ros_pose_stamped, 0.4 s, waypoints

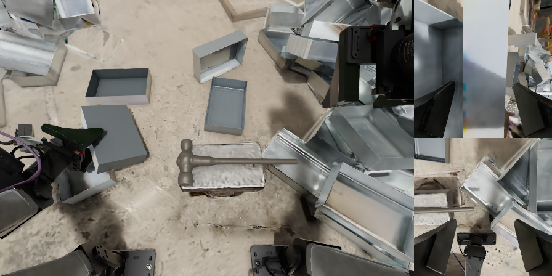R 273 -266 302, 45 -1 -89, -2 -100 0, 87. L 310 299 77, 91 -24 -35, 22 -43 87, 87. Camera 78 1 559, 44 -3 -90, -2 -100 2
right_pose: {position: {x: 0.2733, y: -0.2660, z: 0.3024}, orientation: {x: 0.972, y: -0.011, z: 0.234, w: 0.002}}
right_gripper: {position: 0.0870}
left_pose: {position: {x: 0.3101, y: 0.2988, z: 0.0775}, orientation: {x: 0.732, y: 0.370, z: 0.425, w: 0.382}}
left_gripper: {position: 0.0870}

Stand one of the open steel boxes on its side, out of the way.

right_pose: {position: {x: 0.2732, y: -0.2660, z: 0.3024}, orientation: {x: 0.972, y: -0.011, z: 0.234, w: 0.002}}
left_pose: {position: {x: 0.3155, y: 0.3001, z: 0.0771}, orientation: {x: 0.733, y: 0.367, z: 0.435, w: 0.371}}
